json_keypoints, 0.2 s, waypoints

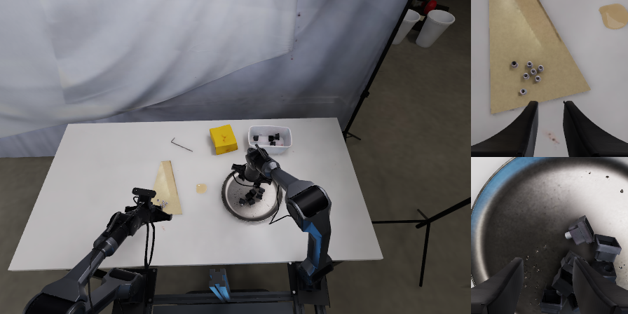R 361 -128 81, 14 6 -99, -43 -90 -11, 41. L 243 231 119, 51 -14 -85, -25 -97 1, 20. Camera -117 -44 1026, 53 -3 -85, -6 -100 0
{"right": {"points": [344.3, -135.0, 199.9, 374.3, -100.5, 84.7, 347.9, -155.4, 77.7]}, "left": {"points": [181.8, 247.0, 220.7, 237.8, 211.1, 118.8, 247.9, 250.0, 118.6]}}

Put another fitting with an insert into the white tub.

{"right": {"points": [298.7, -108.6, 193.6, 324.7, -74.3, 77.3, 296.9, -129.8, 71.5]}, "left": {"points": [183.0, 246.8, 221.1, 238.6, 210.9, 119.0, 248.9, 250.3, 118.8]}}
